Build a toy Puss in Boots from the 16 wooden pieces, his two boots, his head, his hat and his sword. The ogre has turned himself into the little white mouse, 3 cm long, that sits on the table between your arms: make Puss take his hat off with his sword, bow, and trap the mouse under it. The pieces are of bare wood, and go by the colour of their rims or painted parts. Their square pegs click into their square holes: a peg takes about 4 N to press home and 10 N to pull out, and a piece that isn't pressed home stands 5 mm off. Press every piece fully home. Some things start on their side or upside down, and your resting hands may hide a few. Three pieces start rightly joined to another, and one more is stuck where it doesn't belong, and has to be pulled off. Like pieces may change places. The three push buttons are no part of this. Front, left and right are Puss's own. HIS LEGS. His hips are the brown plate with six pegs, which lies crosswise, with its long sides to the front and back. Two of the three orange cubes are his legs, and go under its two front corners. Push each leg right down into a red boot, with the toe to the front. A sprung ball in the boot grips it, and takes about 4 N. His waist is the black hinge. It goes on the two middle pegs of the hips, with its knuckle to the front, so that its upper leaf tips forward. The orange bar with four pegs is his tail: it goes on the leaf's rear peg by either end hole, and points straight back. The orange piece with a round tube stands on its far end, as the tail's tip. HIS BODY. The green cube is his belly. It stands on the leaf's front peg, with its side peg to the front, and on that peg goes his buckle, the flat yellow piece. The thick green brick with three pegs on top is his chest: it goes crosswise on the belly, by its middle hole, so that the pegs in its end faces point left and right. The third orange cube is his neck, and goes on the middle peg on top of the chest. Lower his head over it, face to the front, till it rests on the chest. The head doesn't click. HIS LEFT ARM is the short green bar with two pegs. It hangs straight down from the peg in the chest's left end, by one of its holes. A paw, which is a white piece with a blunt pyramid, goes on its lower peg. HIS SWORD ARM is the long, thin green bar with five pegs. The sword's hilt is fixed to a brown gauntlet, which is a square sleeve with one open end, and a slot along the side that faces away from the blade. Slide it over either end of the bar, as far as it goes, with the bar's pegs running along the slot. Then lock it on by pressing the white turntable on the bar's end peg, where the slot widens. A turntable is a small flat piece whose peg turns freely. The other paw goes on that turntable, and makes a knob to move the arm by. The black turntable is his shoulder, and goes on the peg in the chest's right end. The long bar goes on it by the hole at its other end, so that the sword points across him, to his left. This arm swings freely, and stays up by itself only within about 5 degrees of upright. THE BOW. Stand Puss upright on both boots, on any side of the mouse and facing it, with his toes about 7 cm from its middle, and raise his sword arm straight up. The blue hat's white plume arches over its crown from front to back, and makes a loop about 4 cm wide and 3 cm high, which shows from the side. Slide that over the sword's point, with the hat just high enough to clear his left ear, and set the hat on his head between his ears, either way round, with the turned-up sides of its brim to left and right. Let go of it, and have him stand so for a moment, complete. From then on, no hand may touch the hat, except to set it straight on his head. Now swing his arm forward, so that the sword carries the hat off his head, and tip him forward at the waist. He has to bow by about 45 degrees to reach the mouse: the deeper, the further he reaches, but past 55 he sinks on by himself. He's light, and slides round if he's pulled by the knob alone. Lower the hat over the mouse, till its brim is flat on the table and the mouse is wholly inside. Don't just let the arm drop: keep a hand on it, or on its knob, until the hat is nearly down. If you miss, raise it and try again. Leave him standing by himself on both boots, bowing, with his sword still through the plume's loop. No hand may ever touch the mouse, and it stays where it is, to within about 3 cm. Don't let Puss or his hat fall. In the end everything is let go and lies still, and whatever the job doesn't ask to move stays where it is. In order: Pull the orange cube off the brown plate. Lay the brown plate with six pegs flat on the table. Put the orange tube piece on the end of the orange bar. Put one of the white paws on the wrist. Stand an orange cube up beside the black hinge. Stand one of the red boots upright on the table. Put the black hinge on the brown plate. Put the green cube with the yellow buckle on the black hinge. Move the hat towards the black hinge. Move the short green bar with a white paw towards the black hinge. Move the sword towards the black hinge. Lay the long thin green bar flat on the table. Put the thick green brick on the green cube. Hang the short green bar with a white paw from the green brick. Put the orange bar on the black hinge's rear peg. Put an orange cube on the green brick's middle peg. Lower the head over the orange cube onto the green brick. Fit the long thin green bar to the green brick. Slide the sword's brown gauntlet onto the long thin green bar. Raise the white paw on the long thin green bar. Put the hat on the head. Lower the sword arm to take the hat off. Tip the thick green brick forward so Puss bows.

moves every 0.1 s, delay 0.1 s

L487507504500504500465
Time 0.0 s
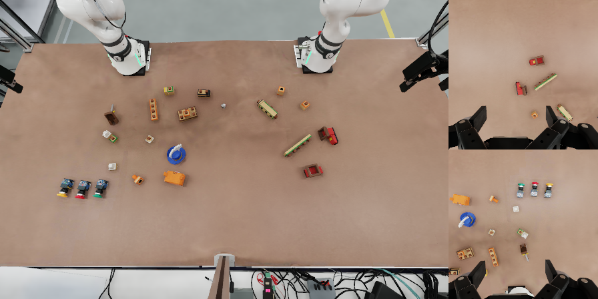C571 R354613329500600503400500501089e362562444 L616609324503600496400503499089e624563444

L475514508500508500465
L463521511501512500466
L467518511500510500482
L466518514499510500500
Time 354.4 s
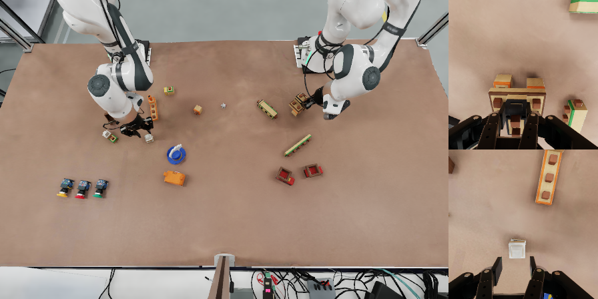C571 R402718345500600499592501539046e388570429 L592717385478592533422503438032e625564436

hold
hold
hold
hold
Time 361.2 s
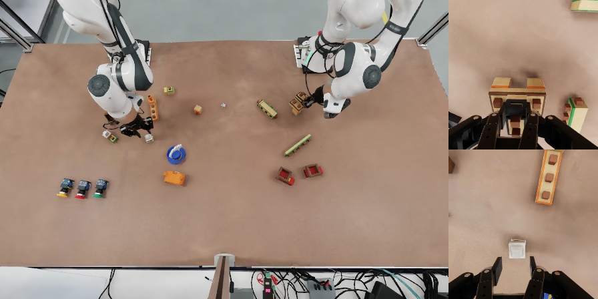C571 R402718345500600499592501539046e388570429 L593716385478592533422504437032e628564438

L498499499
hold
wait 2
L499487487499493500490
L500474474497485499490
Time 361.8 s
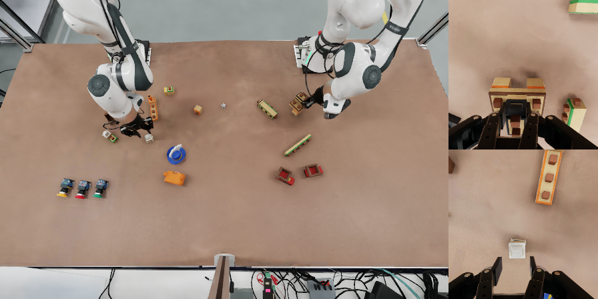C571 R402718345500600499592501539046e388570429 L592715385478592533423504437032e628564438

L501469462497481499490
L500467457497481500490
L499468457497482501490
L499476472499488501490
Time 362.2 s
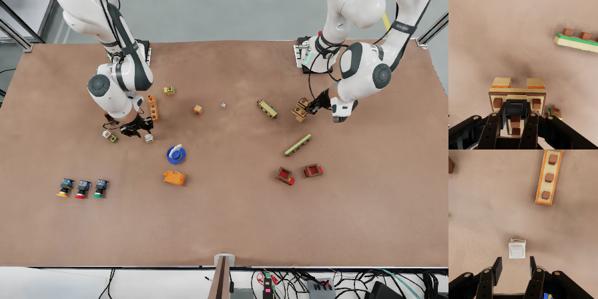C571 R402718345500600499592501539046e388570429 L594709371476594524436503423032e629564439

L498479473500488502490
L499481470500487502490
L499480463500485502490
L499485471501488502490
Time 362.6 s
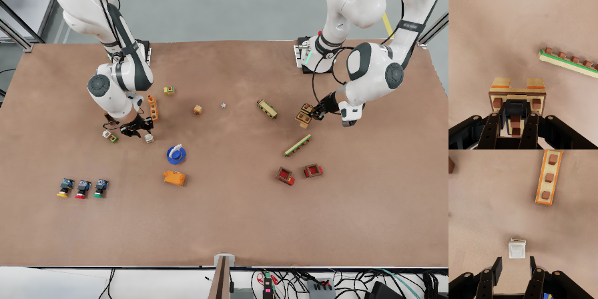C571 R402718345500600499592501539046e388570429 L594703361473595518445501416032e629564438

L501488468502488501490
L501490464502486501490
L502490457502485500490
L503493466502488500490
